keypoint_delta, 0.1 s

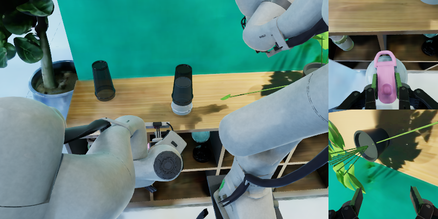R 425 513 884, 60 74 30, -79 62 3, 87. L -34 786 604, -12 73 67, 99 4 14, 34. Camera 1092, 0 68 73, 100 0 0

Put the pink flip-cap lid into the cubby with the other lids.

R500500500497503500504497500 L508542496468493500535496510
